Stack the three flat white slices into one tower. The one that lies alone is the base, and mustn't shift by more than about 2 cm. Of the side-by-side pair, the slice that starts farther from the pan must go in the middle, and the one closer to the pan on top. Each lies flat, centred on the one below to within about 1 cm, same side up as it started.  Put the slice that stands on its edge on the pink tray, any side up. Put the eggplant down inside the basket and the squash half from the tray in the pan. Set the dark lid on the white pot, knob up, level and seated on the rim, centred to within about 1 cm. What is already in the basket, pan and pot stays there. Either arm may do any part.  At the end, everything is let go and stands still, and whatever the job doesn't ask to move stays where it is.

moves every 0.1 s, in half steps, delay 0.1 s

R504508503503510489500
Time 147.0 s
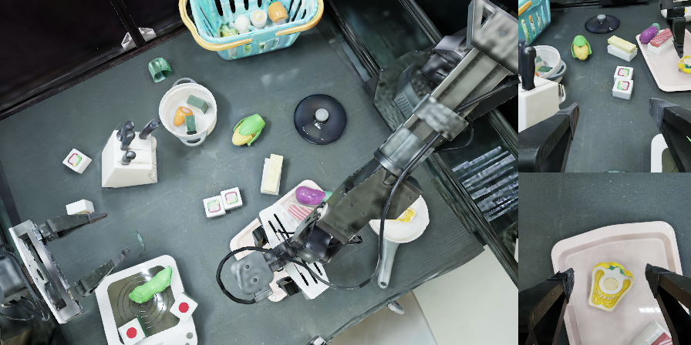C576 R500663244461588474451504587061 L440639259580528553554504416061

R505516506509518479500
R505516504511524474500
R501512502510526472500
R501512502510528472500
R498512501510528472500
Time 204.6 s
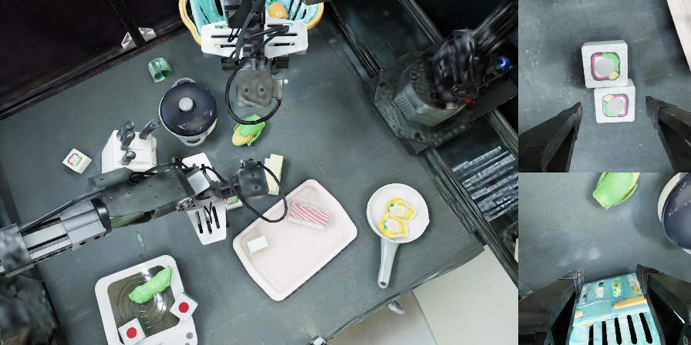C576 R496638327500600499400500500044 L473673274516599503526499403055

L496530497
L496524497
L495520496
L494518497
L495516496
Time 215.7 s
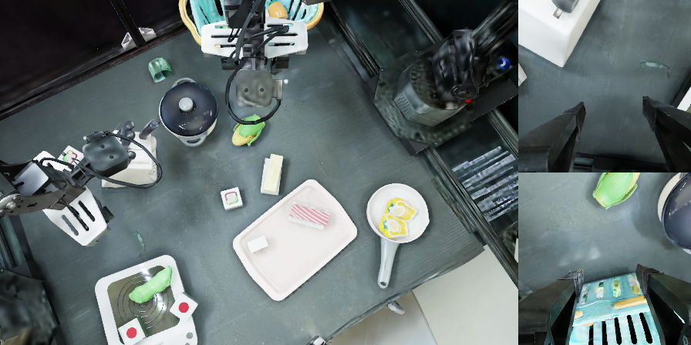C576 R496638327500600499400500500044 L426652269507600506566500425050

L548506466497516504500
L564508459496522505500
L549504472497516504500
L553506488498514501505
L564510498498514501505
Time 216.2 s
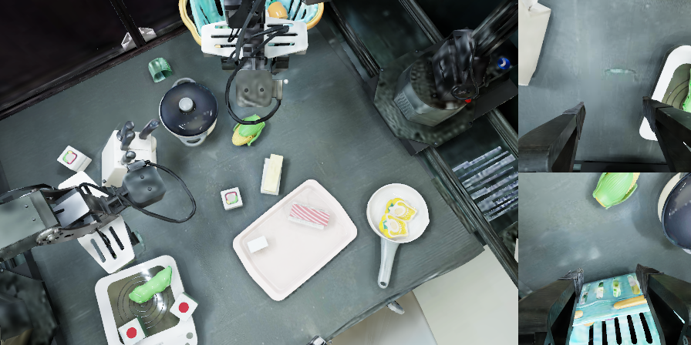C576 R496638327500600499400500500044 L436653262505600504556500417051

L580512497497520504500
L558508494499514503500
L555508505499516503500
L562512519498516501500
L575514526496520502500
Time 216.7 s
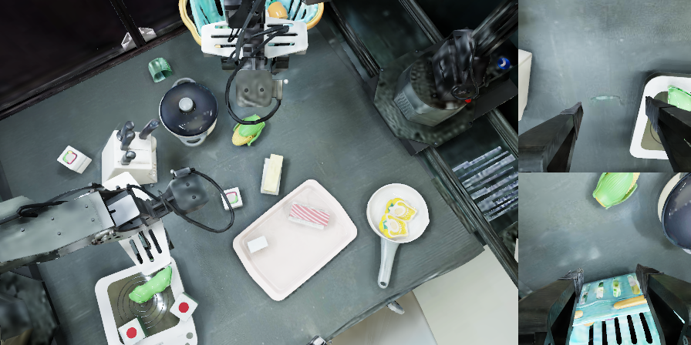C576 R496638327500600499400500500044 L450656262504600502547500411054

L554508517498514501500
L551510520498514501500
L561510529498518501500
L571514537497520504500
L550506526498514501500
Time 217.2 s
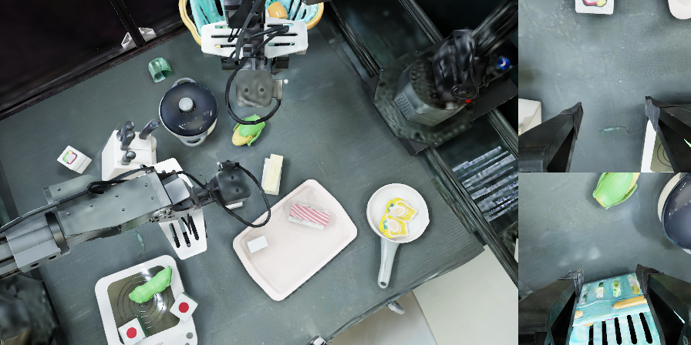C576 R496638327500600499400500500044 L463659268502600500535499406054

L550508526500510500500
L553510528500508500500
L555512527500506500500
L547510525499506498500
L532504517
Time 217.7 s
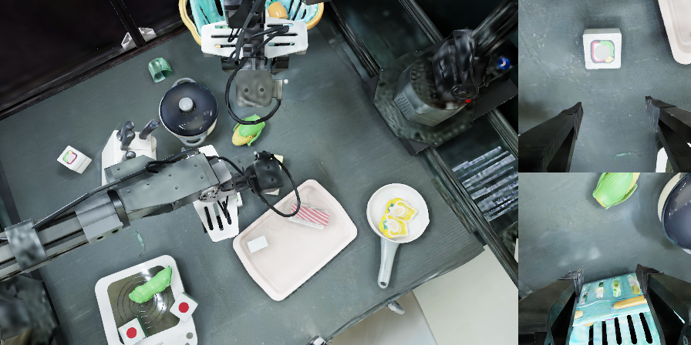C576 R496638327500600499400500500044 L474663274500600499529499404055

L523504513
L518506513
L515508512
L513506511
L513504511
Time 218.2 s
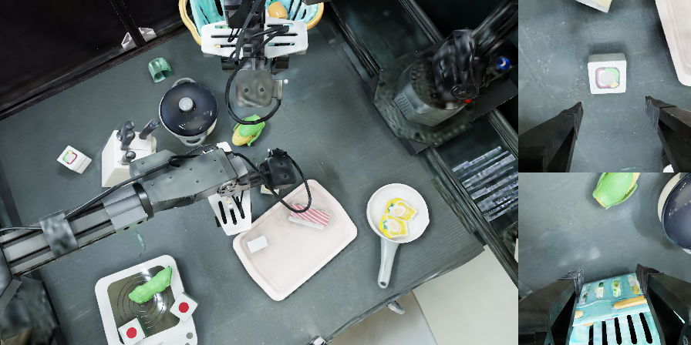C576 R496638327500600499400500500044 L478667276500600498528499404055

L513502511
L513502511
L511500512
L508496511
L505492509
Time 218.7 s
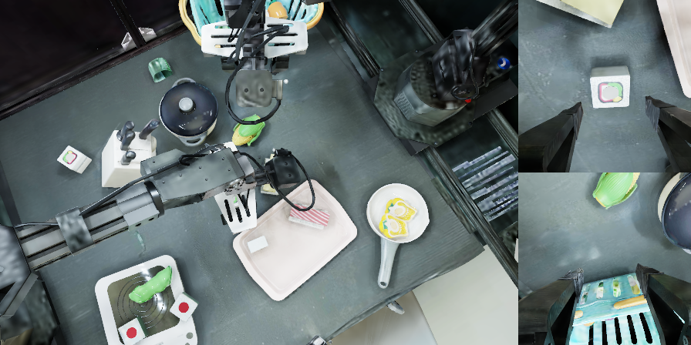C576 R496638327500600499400500500044 L480670277500600498527499404055

L504488507
L504488507
L504488507
L503488505
L501490506
L501490506
L501490506
L501490506
L501490506
L500490504
L500492504
L500492504
L500492504
L500492504
L500492504
L500492504
L500492504
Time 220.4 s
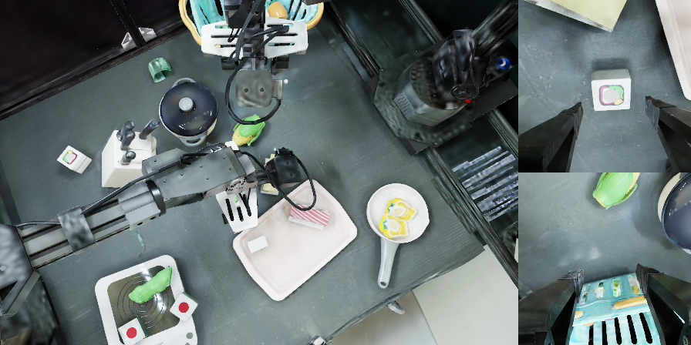C576 R496638327500600499400500500044 L481670278500600498527498404055

L501492502
L501492502
L501492502
L501492502
L500494500
L500494500
L500510500
L500522500
L496528497
L493534495
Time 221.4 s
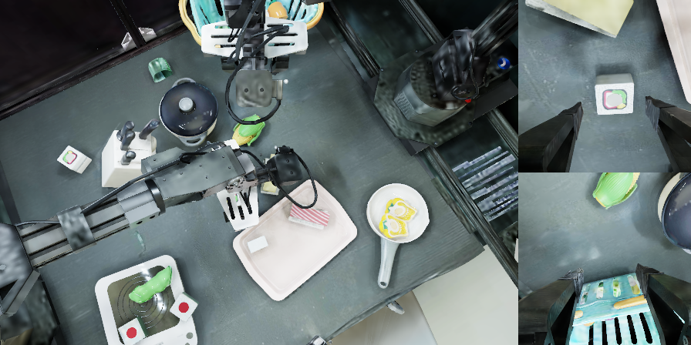C576 R496638327500600499400500500044 L482670279502600500527499404055

L490538494
L490534494
L489532492
L489532492
L487534493
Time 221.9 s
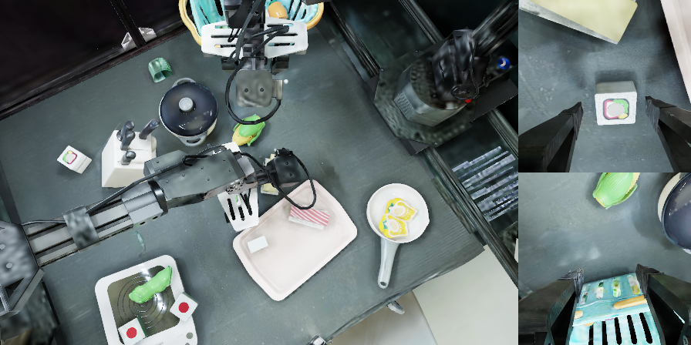C576 R496638327500600499400500500044 L482674279503600500527499404055

L487532493
L490522494
L493512495
L493510495
L493510495
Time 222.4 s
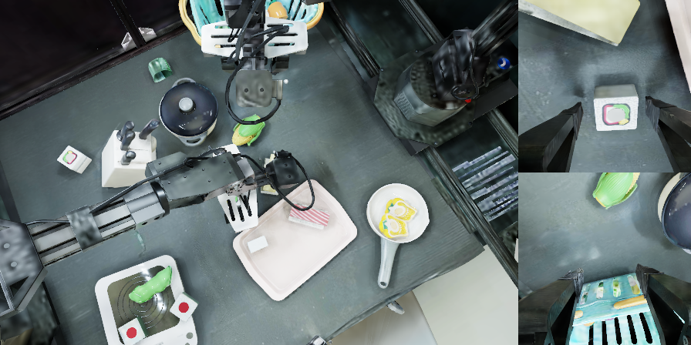C576 R496638327500600499400500500044 L482676278503600500527499404055

L494512497
L495510496
L495510496
L494510497
L494510497
L494512497
L494512497
L495510496
L495510496
L495510496
L496508497
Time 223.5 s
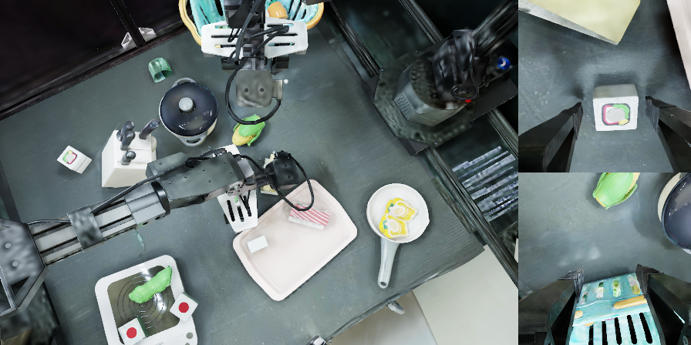C576 R496638327500600499400500500044 L481677278502600499527499404055

L496508497
L496506497
L496506497
L496506497
L496504497
L496504497
L496504497
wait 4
L500500500500500500460
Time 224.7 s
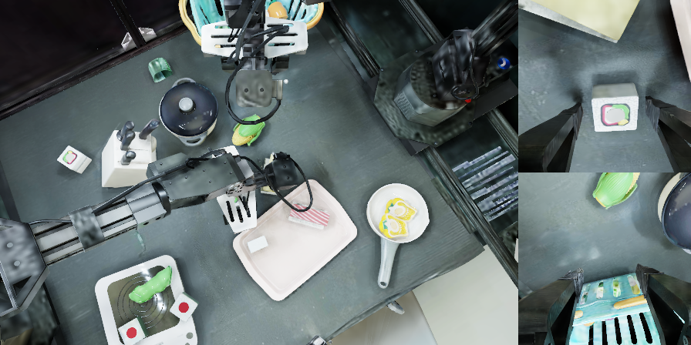C576 R496638327500600499400500500044 L481677278501600499527499404055

L500500500500500500460
L502500499500500500460
L500500500500500500464
L502500499500500500464
L502500499500500500464
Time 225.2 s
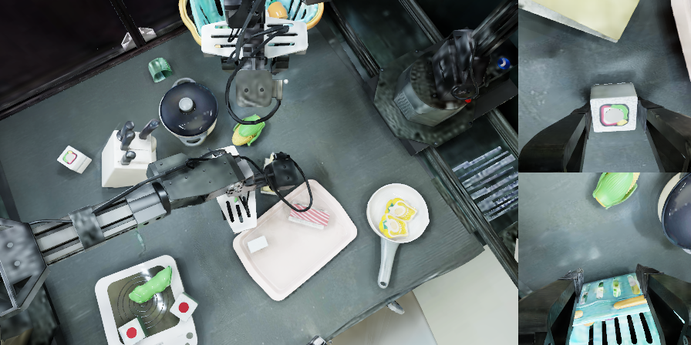C576 R496638327500600499400500500044 L481677278501600499527499404037

L492470493
L482440487
L452418469
L431408455
L426422451
L433438454
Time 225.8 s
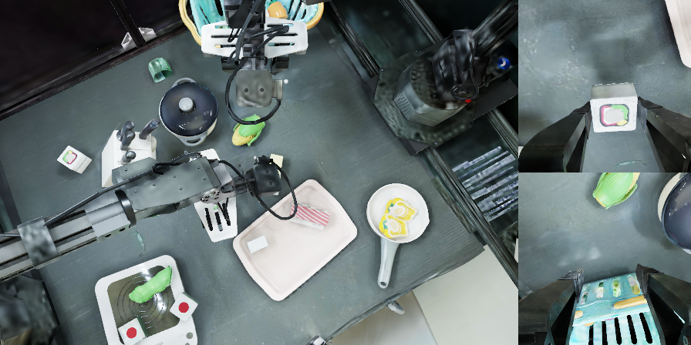C576 R496638327500600499400500500044 L471667273499600498527498404037

L436450457
L461464469
L460466471501498497490
L448464471501496497490
L438458467501494497490
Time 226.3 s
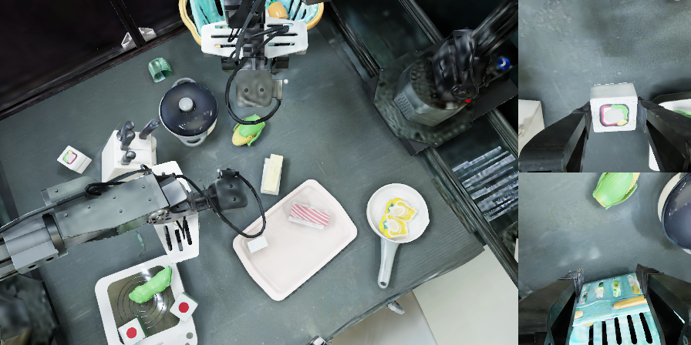C576 R496638327500600499400500500044 L458659265500600498528498404037

L457470478
L450474490502488499490
L436474500502480499490
L423470504502474499490
L444478505500482500490
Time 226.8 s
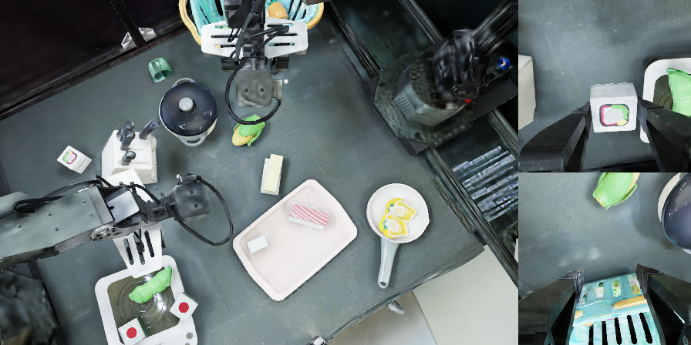C576 R496638327500600499400500500044 L446652261501600499536499407037

L445484515500482500490
L440486527500480500490
L429486537500474500490
L449490527500482500490
L453494531500484500490
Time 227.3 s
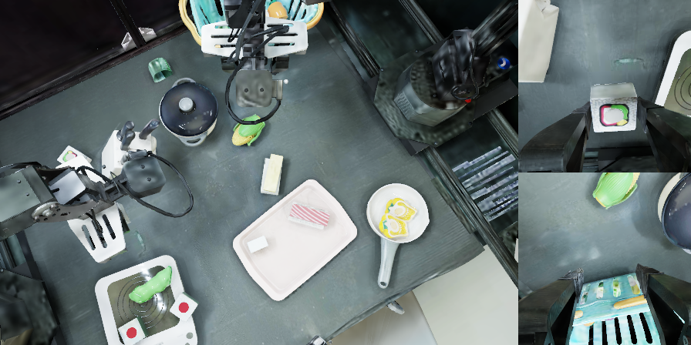C576 R496638327500600499400500500044 L432649266501600499550499414037

L451496544500482500490
L439496557500476500490
L454498542500482500490
L459498542500482500490
L456498550500482500490
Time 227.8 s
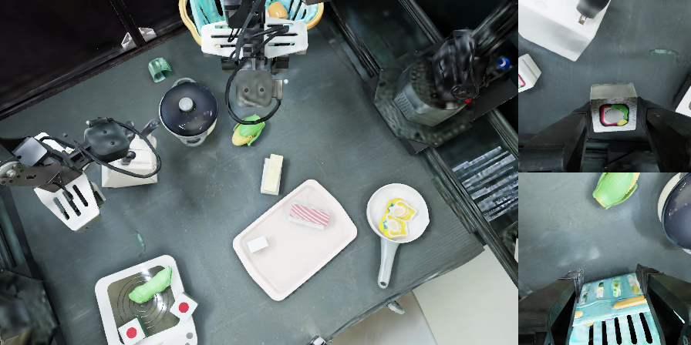C576 R496638327500600499400500500044 L422648275501600499562499421037

L447498562500476500490
L463500549500482500490
L464500548500484500490
L459500555500482500490
L447502566500476500490
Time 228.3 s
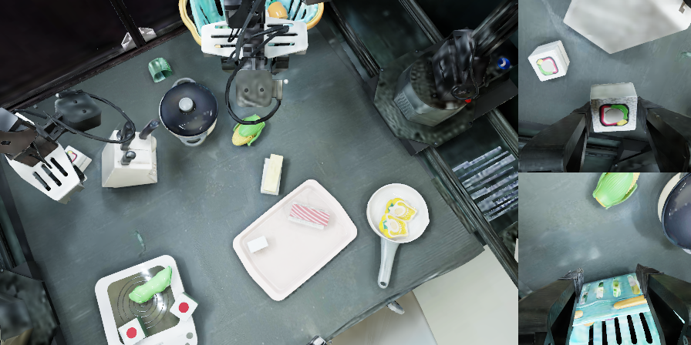C576 R496638327500600499400500500044 L412648284501600499572499431037

L461500550500482500490
L465516545500484500490
L466534547500484500490
L460542553502480499490
L471528540502486499490
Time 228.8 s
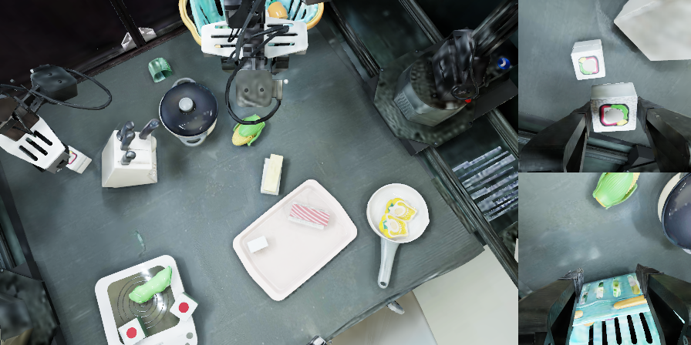C576 R496638327500600499400500500044 L403652294501600499582498442037

L488530524502492499490
L501536515
L500542509
L499540503
L496532502
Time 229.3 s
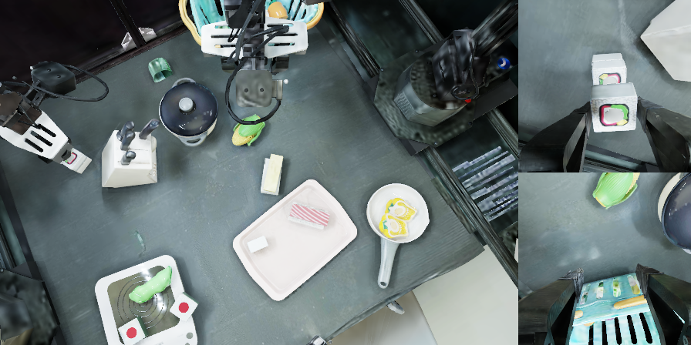C576 R496638327500600499400500500044 L400659298502600501584499446037

L498522501
L498520501
L499520498
L499524498
L499524498
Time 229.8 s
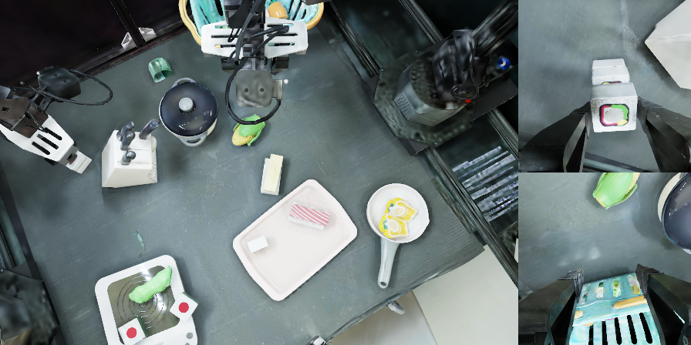C576 R496638327500600499400500500044 L400663298502600501584499446037

L499520498
L498512501
L498506501
L498504501
L498504501
L498504501
L498504501
L498504501
hold
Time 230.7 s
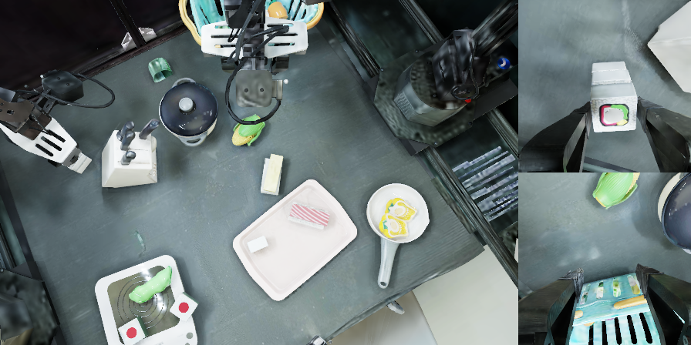C576 R496638327500600499400500500044 L400665298502600500584499446037

hold
hold
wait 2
L501498502500500500515
L501500502500502500515
L500500500500500500513
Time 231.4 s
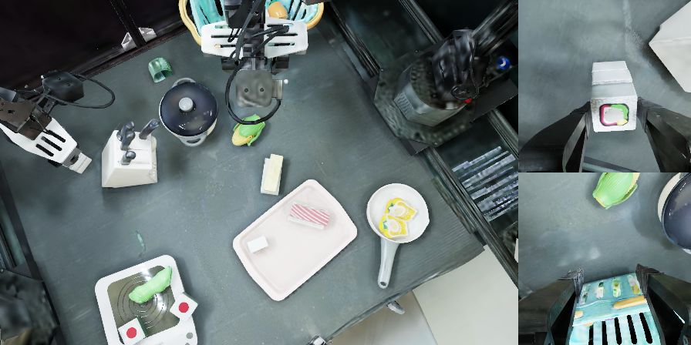C576 R496638327500600499400500500044 L400665298502600500584498446043

hold
hold
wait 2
L501472502
L501444502
L501418502
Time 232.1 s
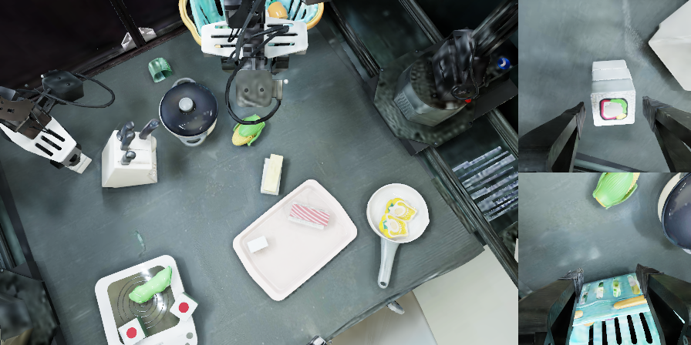C576 R496638327500600499400500500044 L400664298501600499584498446050

L501404502
L503432501
L500464500
L500486500
L501492502
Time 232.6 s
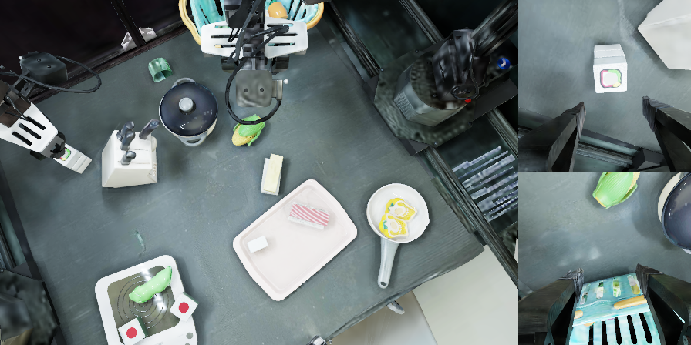C576 R496638327500600499400500500044 L400652298501600498584498446050

L501492502
L501492502
L501492502
L501492502
L501492502
L501494502
L501494502
L501496502
hold
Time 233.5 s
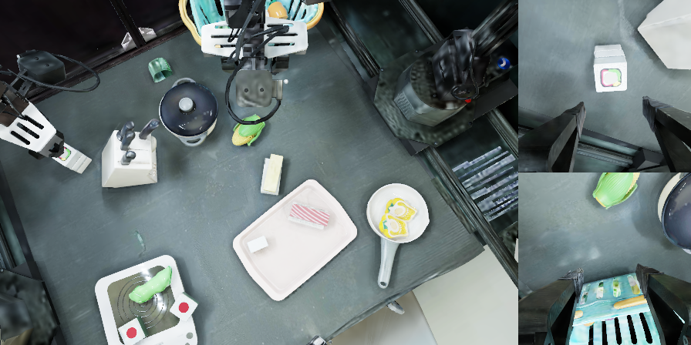C576 R496638327500600499400500500044 L400651298501600499584499446050

hold
hold
hold
hold
hold
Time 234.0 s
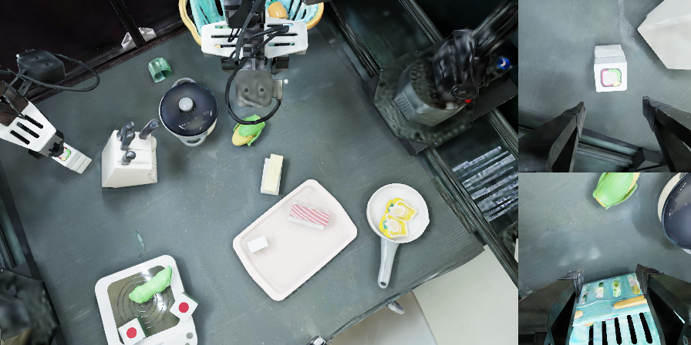C576 R496638327500600499400500500044 L400651298501600500584499446050

hold
hold
hold
hold
hold
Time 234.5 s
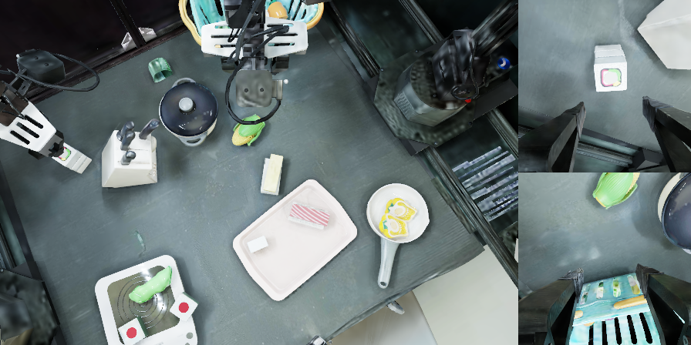C576 R496638327500600499400500500044 L400651298501600499584499446050

hold
hold
hold
hold
hold
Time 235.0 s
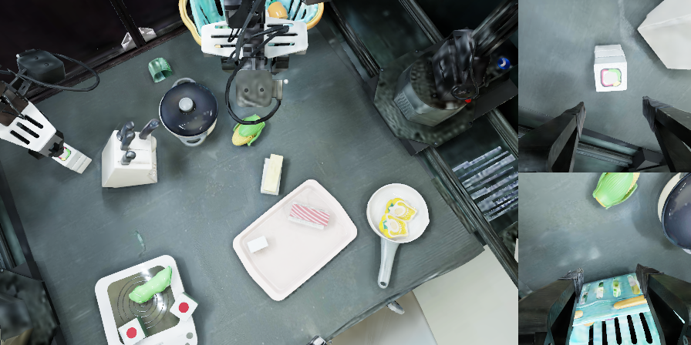C576 R496638327500600499400500500044 L400651298501600499584499446050

done
